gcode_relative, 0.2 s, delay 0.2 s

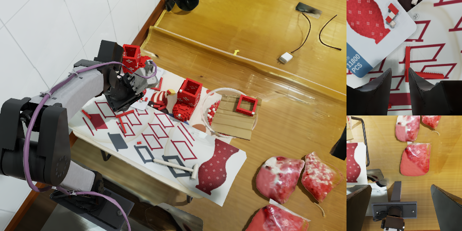R 277 -279 312, 50 -2 -86, -3 -100 0, 87. L 286 288 52, 36 -17 -92, -61 -79 -9, 24. Camera -20 -21 800, 41 18 -89, 44 -90 1

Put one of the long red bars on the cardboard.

T2 G91 G1 X-0.3 Y-0.2 Z-0.9 A0.0 B0.0 C0.0 S22.9
